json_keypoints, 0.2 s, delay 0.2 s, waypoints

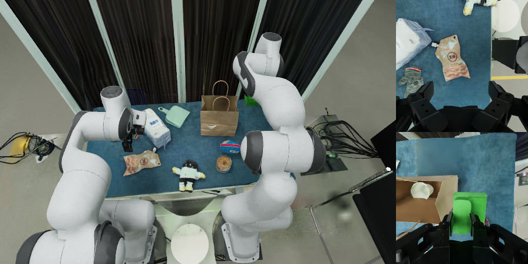R 567 -314 348, 2 2 -100, -1 -100 -2, 24. L 325 250 309, -1 2 -100, -100 1 1, 85. Camera -191 -11 1220, 52 -3 -85, -3 -100 2
{"right": {"points": [564.0, -316.8, 467.8, 567.1, -292.0, 348.4, 566.6, -336.0, 347.3]}, "left": {"points": [326.3, 247.6, 428.8, 272.1, 250.1, 309.6, 377.0, 249.3, 308.1]}}

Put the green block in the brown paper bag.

{"right": {"points": [558.4, -314.8, 478.3, 558.8, -298.3, 358.2, 557.4, -332.6, 358.4]}}
